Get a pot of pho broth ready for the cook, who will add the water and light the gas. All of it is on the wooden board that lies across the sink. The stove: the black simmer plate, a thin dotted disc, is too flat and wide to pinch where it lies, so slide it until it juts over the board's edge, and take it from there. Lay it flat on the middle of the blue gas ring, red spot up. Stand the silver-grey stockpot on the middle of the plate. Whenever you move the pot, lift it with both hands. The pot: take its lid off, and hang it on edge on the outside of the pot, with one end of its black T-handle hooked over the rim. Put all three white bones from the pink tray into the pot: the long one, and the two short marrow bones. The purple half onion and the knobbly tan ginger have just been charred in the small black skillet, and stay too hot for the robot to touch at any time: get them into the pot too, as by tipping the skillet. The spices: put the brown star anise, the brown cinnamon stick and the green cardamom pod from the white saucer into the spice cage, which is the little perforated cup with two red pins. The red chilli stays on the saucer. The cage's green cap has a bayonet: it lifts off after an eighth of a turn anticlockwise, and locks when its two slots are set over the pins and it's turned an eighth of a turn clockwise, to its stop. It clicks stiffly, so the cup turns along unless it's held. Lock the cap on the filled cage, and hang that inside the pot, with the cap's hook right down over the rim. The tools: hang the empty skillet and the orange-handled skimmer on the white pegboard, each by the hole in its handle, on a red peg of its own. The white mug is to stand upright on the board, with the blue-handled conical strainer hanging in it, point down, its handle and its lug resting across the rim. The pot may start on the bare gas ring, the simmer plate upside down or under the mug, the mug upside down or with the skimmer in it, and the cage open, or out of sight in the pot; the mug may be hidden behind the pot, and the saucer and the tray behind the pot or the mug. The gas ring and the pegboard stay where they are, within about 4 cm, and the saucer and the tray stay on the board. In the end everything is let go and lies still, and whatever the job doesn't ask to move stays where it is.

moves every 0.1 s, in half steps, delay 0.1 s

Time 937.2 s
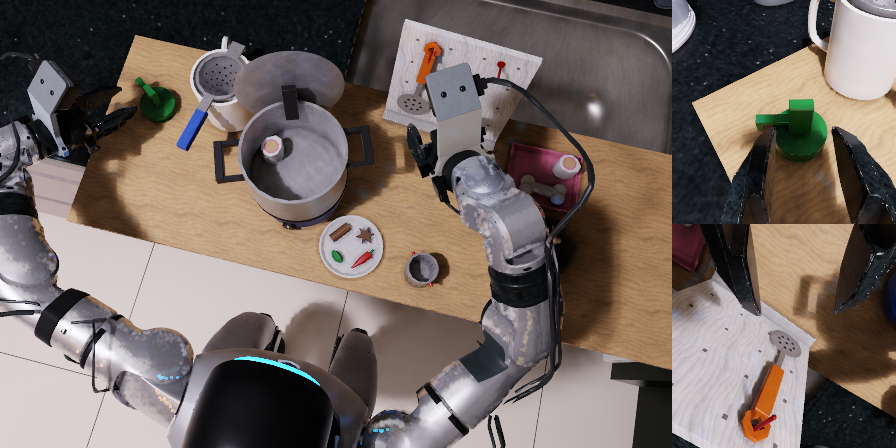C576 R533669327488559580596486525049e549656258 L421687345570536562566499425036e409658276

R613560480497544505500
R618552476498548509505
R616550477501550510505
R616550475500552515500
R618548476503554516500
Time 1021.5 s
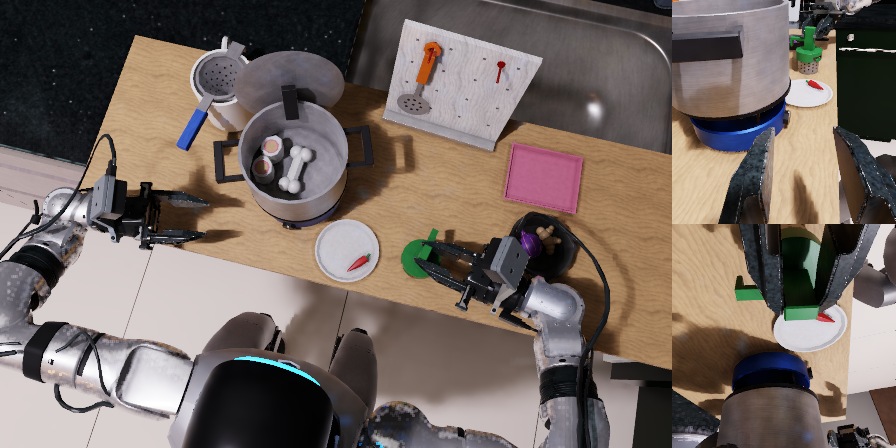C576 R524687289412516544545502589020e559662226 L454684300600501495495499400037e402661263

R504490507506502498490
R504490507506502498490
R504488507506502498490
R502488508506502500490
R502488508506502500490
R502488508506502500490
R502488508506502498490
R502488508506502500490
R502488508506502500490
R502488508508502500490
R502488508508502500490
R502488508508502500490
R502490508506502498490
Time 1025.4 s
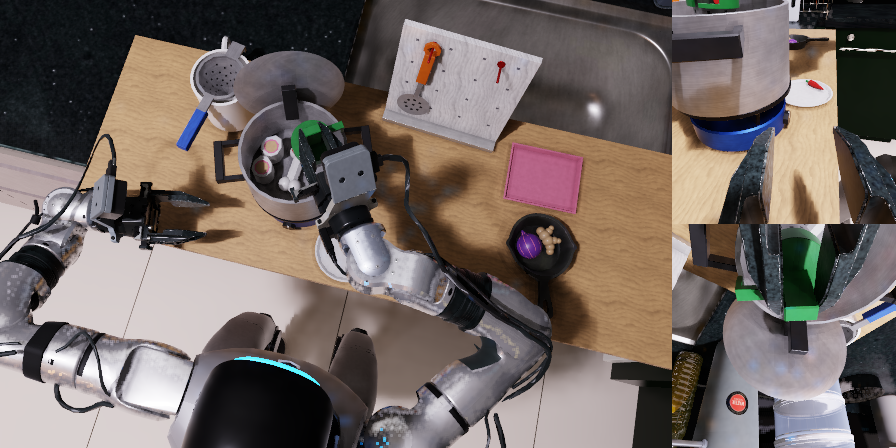C576 R489660321468509594595501532020e547664262 L454684300600501495495499400037e402661263

R511502503502524501490e479514521
R507488502505514503490e487510512
R505486503504506501490
R503486503
R502486501
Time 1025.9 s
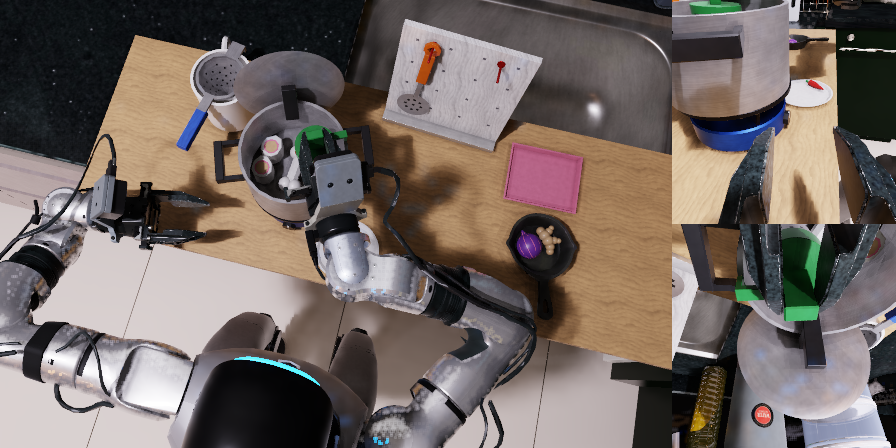C576 R490662321477510597597501523020e544666265 L454684300600501495495499400037e402661263

R502486501
R502486501
R502486501
R502486501
R502486501
R502486501
R501488502
R498490501
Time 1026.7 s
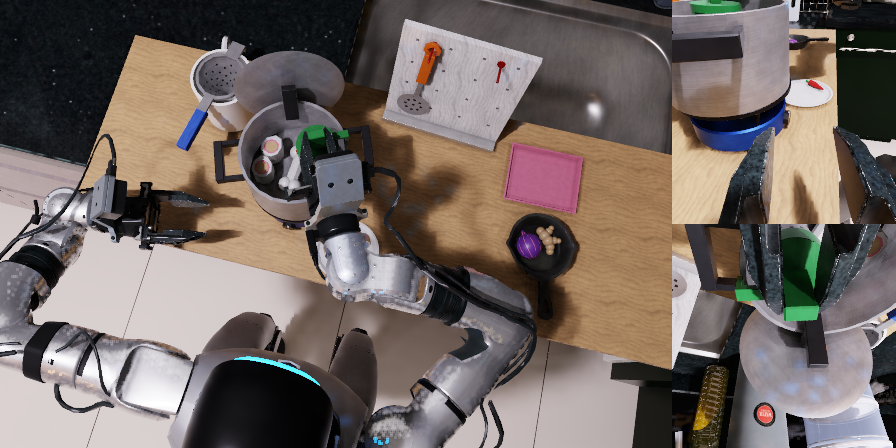C576 R490662322478510597598501522020e544666265 L454684300600501495495499400037e402661263

R498490501
R498490501
R498490501
R498490501
R498490501
R498490501
R500490500
R500492500
R500496500
hold
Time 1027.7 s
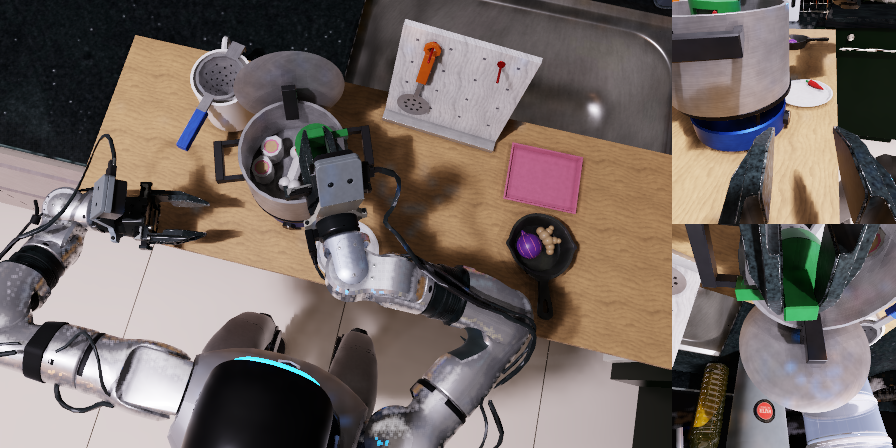C576 R490661322478509597598501522020e544666265 L454684300600501495495499400037e402661263

hold
R507500504499500498490
R512502507499500496490
R510508505496500495490
R505516503495500497490
R500520500493500498490
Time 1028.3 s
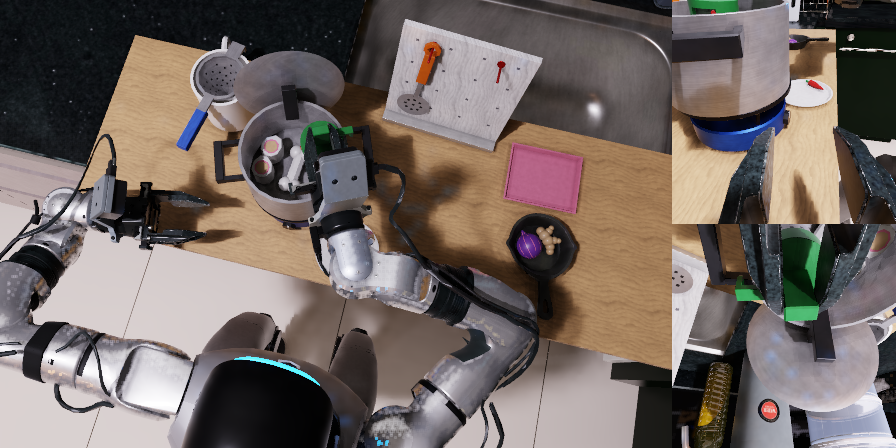C576 R491661322479509597598500522020e544666265 L454684300600501495495499400037e402661263

R500524500491500498490
R500526500491500496490e495522504
R500530500489500497490e495526504
R500518500493500498490
R502514501
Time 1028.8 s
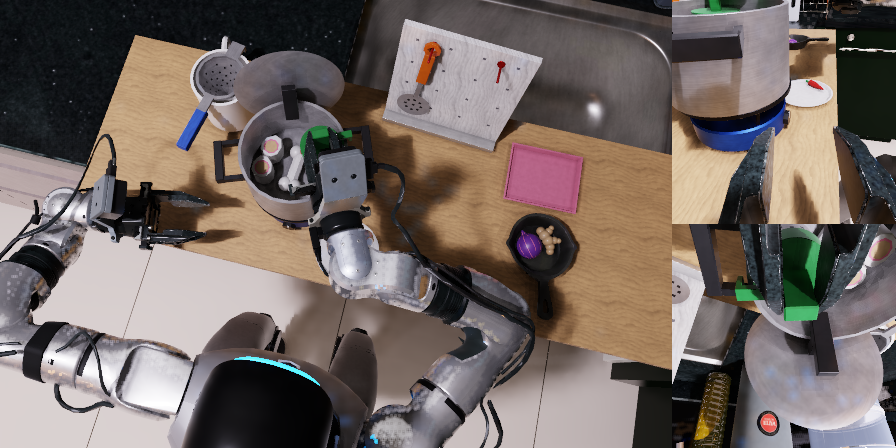C576 R491664322479513597598501522020e544669265 L454684300600501495495499400037e402661263

R500514500
R502512499
R502514501
R500514500
R502512501
R502514501
R502514499
R502512501
R502512501
R502514501
R502514501
R502512501
R502512501
R502514501
R502512501
R502514501
R502514501
R502512501
R502512501
R502514501
R502512501
R502512501
R502514501
R501506502498500499521
R501498502500500500521
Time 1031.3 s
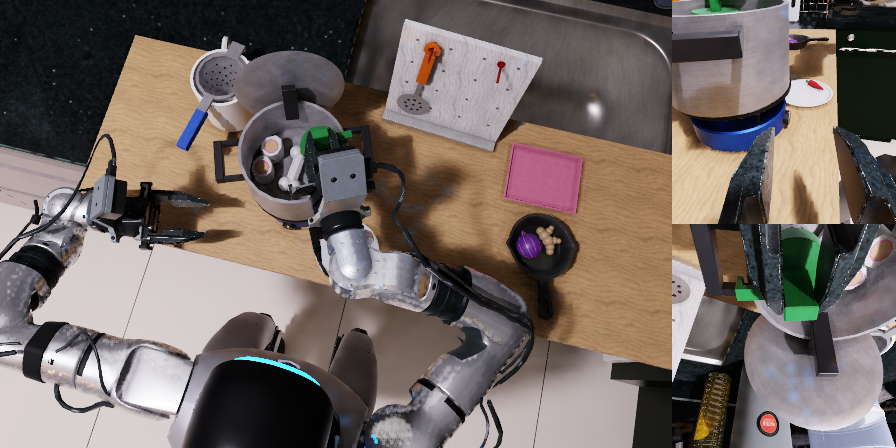C576 R491664323478513597598501522022e544669265 L454684300600501495495499400037e402661263

R501500502500500500516
hold
R505484494509490495500
R510464491518482491500
R525454501515480466500
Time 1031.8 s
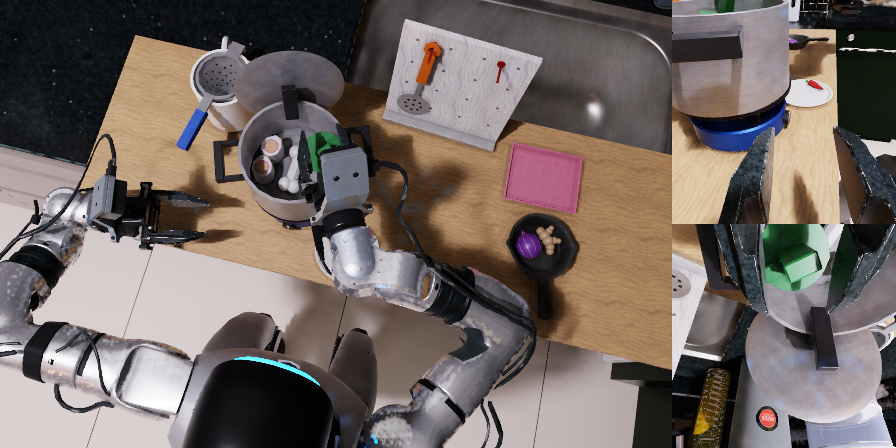C576 R493660323475508597597498525039e545666264 L454684300600501495495499400037e402661263

R531456514505480444500e519442478
R545472525490488430500e501426487
R551494527477496428500
R571512521467506428500
R581524514457510431500
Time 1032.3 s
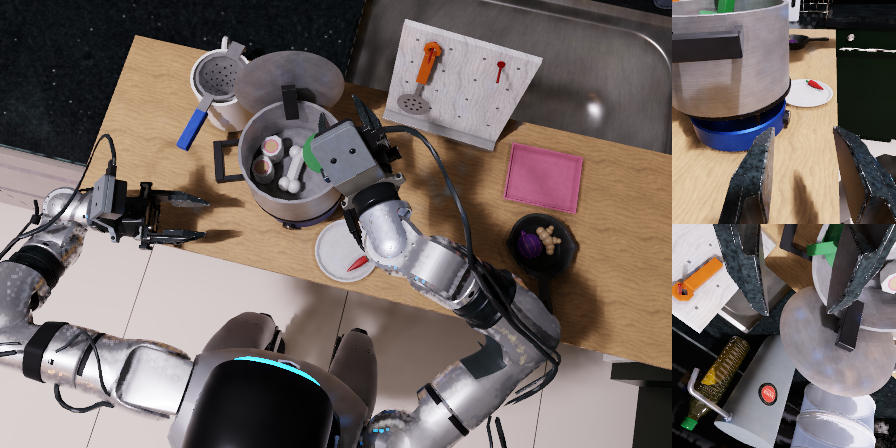C576 R499650326471523593582456537039e546652260 L454684300600501495495499400037e402661263

R594544500448516442500
R599550488447520453500
R598558472444520466500
R595556462444522472500
R600558448443524481500
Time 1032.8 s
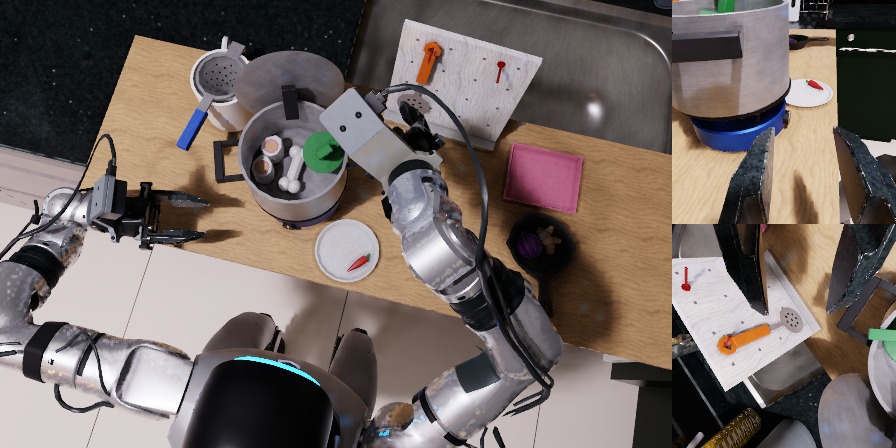C576 R516656322491560579568445549039e542639256 L454684300600501495495499400037e402661263

R607564438440530488500
R616574425439536497500
R617580416440538501500
R617582408444540508500
R612582403447542511500e523500458
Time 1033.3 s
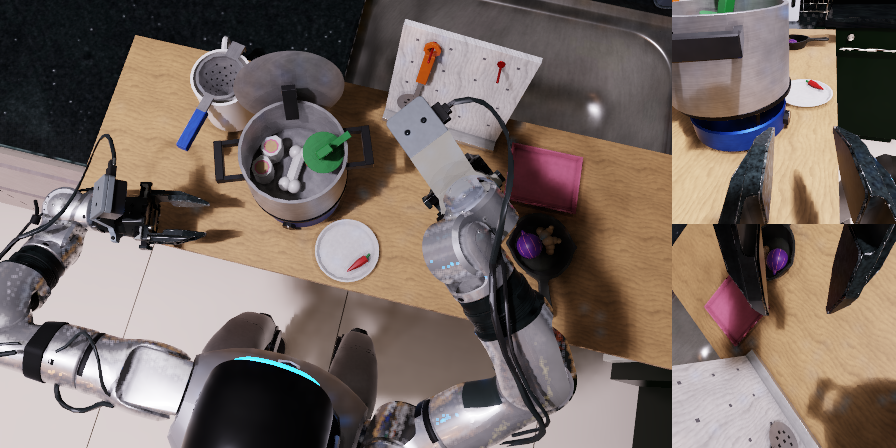C576 R535667308505585552576463553039e543635249 L454684300600501495495499400037e402661263

R607584402457546519495e532512453
R599584405465546523495
R591590405480550531495
R585586413494550529500
R574574424508550527500
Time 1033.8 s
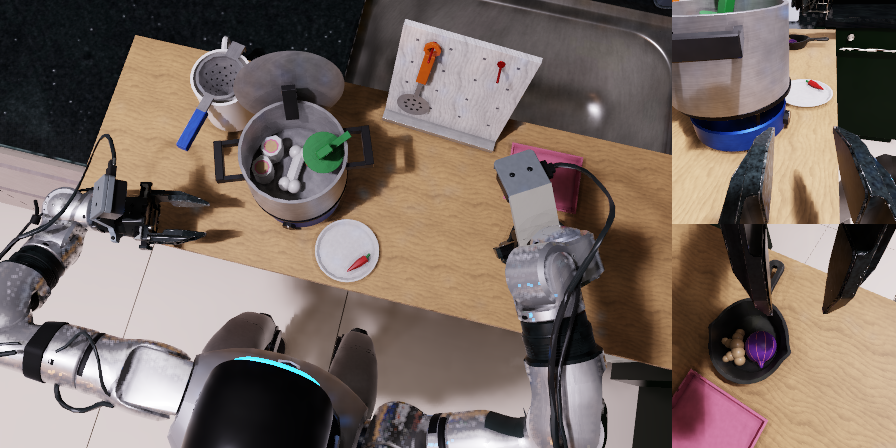C576 R561685286504595532596488524033e552641236 L454684300600501495495499400037e402661263

R556562440513544523500
R535542463516532518500
R525534472515526515500
R509520487507512508500
R496512495502504506500
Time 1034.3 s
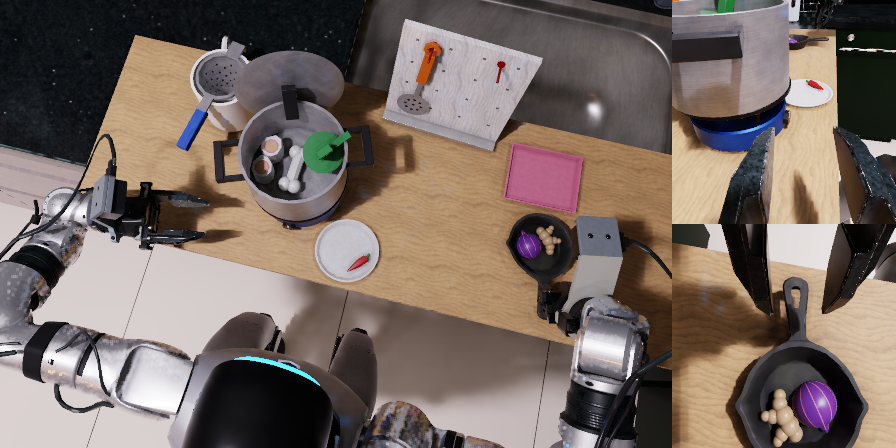C576 R571694276503591542600498496033e557651223 L454684300600501495495499400037e402661263

R492508500
R491508498
R493508496497498505500
R493508496497498505500
R494508495
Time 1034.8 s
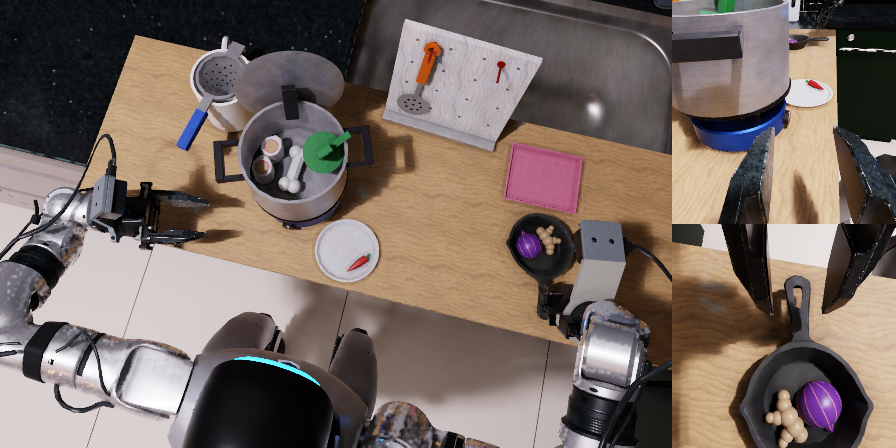C576 R571694277502590543600499497033e557652222 L454684300600501495495499400037e402661263

R497508497
R496508495
R496508495
R496508495
R496508495
R496508495
R496508495
R496508495
R496508495
R496508495
R496508495
R496508495
R496508495
R496508495
R496508495
R496508495
R496508495
R496508495
R496508495 L493480512508496500500
R496508495 L486458525516492497500
R496508495 L487422548526486495500
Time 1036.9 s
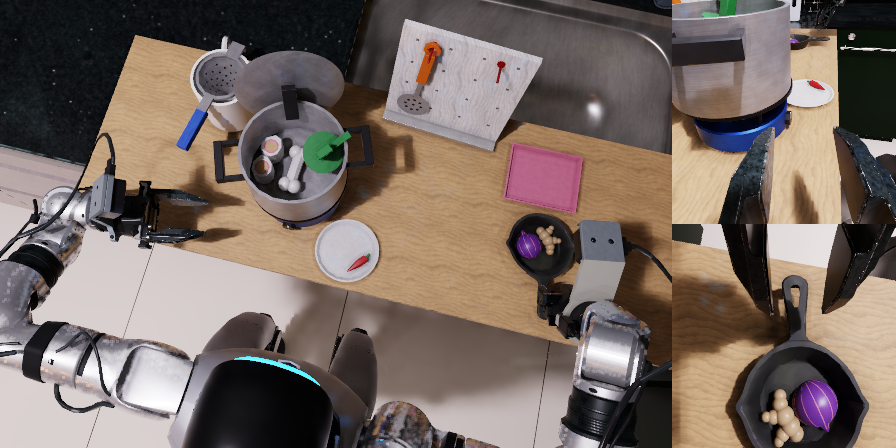C576 R570694277501590543600500498033e557652222 L453682301600501496496501400037e402660263

R496508495 L492398560531482493500
R496508495 L533396555522490496500
R496508495 L570408542506498498500e507498517
R496508495 L598440522490502509500
R496508495 L605470511483498520500
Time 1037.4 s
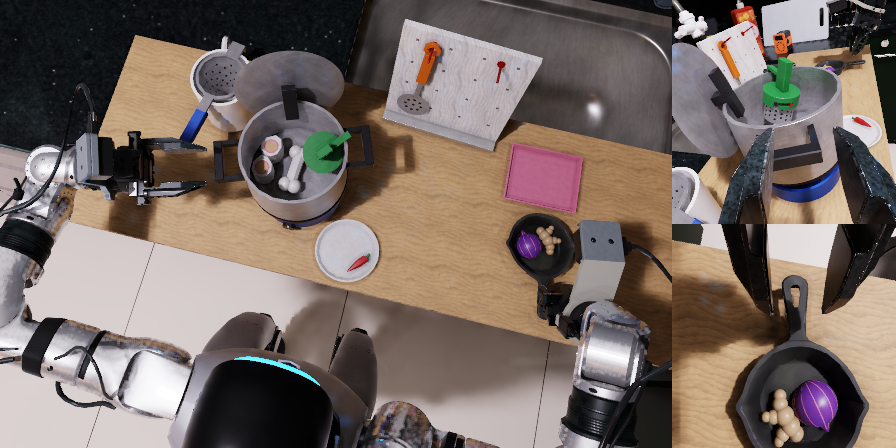C576 R570694277501590543600500498033e557652222 L459662312600498503503516401037e404655265

R497506497 L602494506484486532500
R497506497 L593510506488474539500
R497506497 L573528508492466544500
R497506497 L557530509496462545500
R497506497 L540534509500460542500
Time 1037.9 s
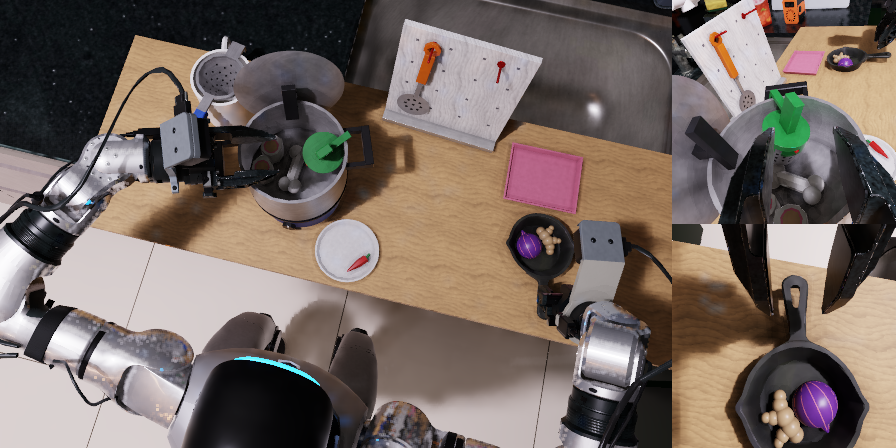C576 R570694277501590543600500498033e557652222 L480658313596521516513513402037e407653271

R497506497 L531536508500462542500
R497506497 L523538506498466538500
R497506497 L519532507499468534500
R497508497 L506532507497478524500
R497506497 L499524504496490514500
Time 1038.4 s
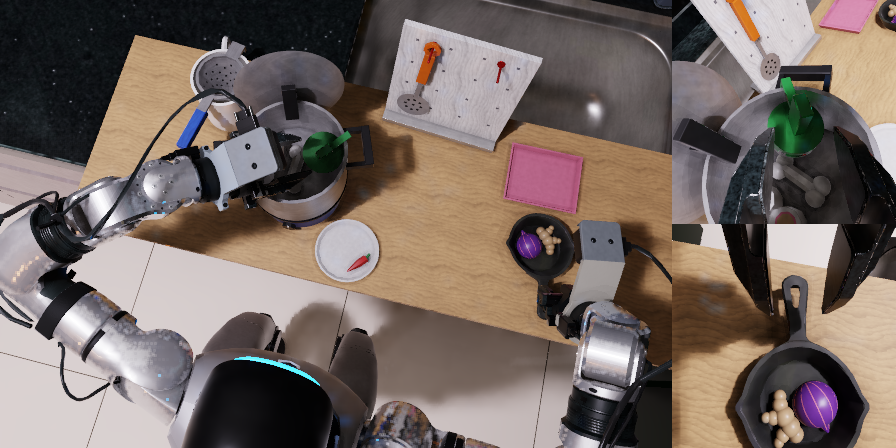C576 R570694277501590543600500498033e557652222 L487662314581544539532522408037e412652278

R497506497 L495512506499496504500
R497506497
R497506497
R497506497 L503496503
R497506497 L503496503
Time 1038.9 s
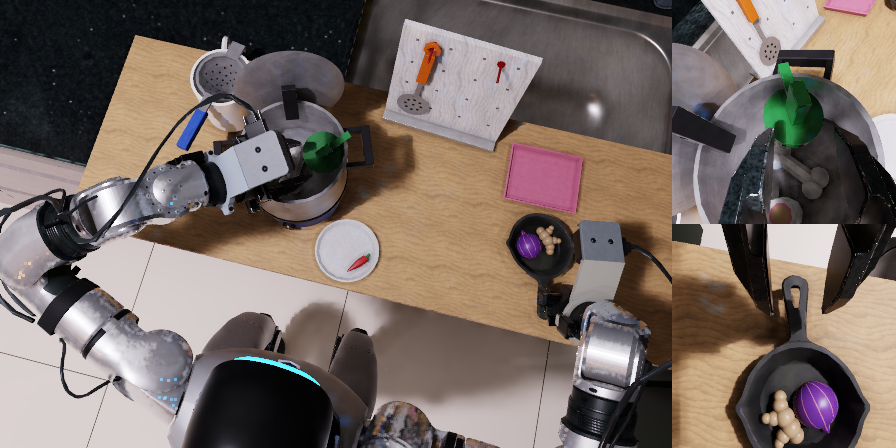C576 R570694277501590543600500498033e557652222 L487664314578548540534522409037e413651280

R497506497 L501496504
R497506497 L501496504
R497506497 L501496504
R497506497 L501496504
R497506497 L501496504
R497504497 L501496504
R497504497
R497504497
R498504499
R498504499
R498504499
R498504499
R498504499
R498504499
R498504499
R498504499
R498504499
R498504499
R498504499 L512504505500498500494
R498504499 L523508508500496500494
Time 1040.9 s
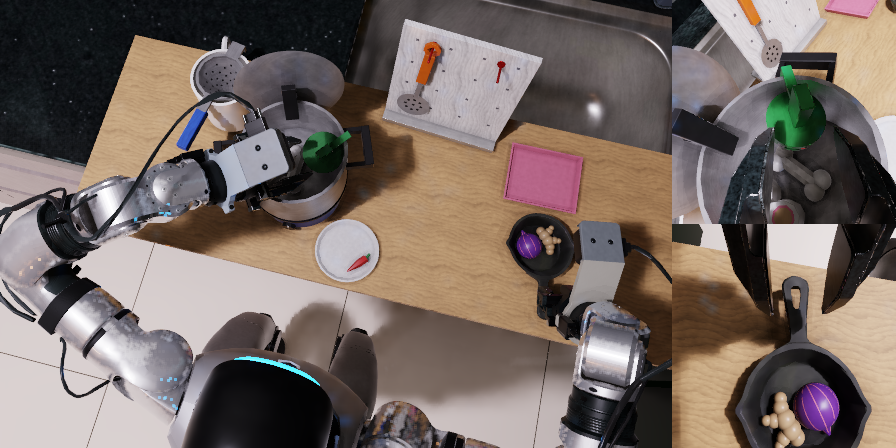C576 R570694276501591542600500497033e557652222 L487664314578547541534523409036e414652280

R498504499 L525514514
R498504499 L521520515
R498504499 L519520515
R498504499 L519518515
R498504499 L510512512
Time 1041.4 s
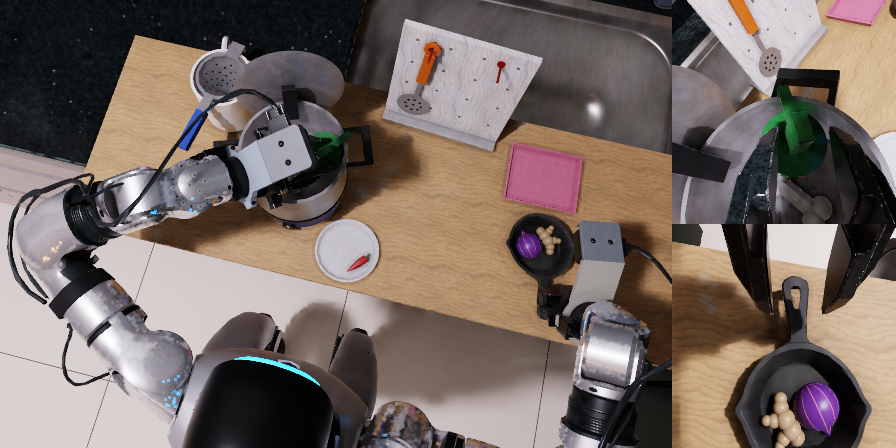C576 R570694276501591542600500497033e557652222 L494666317578547541535522409032e418653285

R498504499 L504506505
R498504499 L499502502500498500468
L499502502500498500468
R498504499 L500502500500500500482
L500506494498502501490
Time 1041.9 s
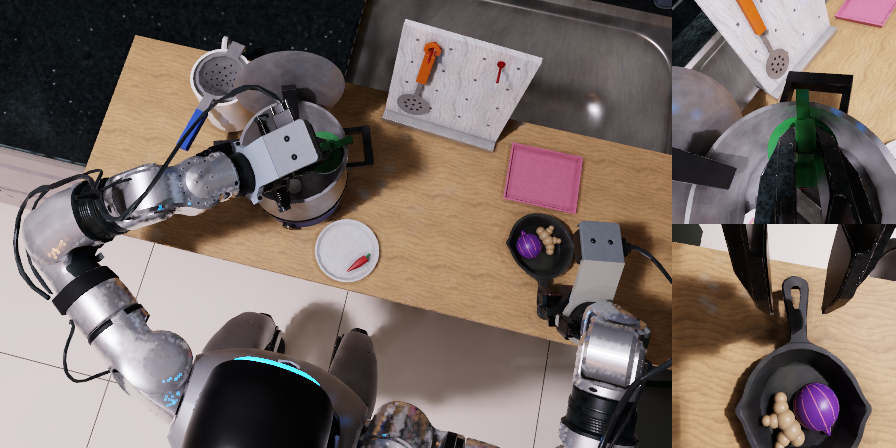C576 R570694276501591542600500497033e557652222 L494666319577546544537523410011e420654286

L500506494496502501490
L501506496499502502490
L501506496
L501506496
L501506496
L501506496
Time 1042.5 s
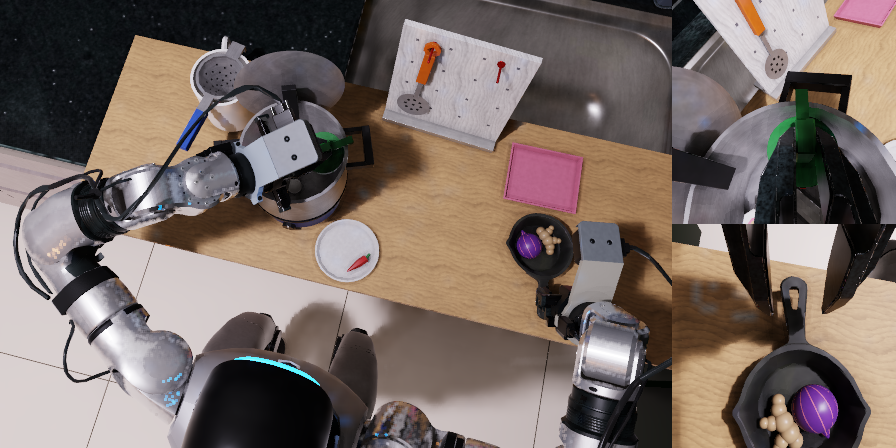C576 R570695276500591541600501498033e557652222 L494666319577546544537523410011e420654286

L501506496
L501506496
L501504496
L501504496
L501504496
L501504496
L499504498
L499504498
L499504498
L501504496
L501504496
L501504496
L499504498
L499504498
hold
L499504498
L499504498
L499504498
L501504498
L501504496
L499504498
L499496498496504499490
L498488499494508500490
L497488497487518499490
L496490501483524499490
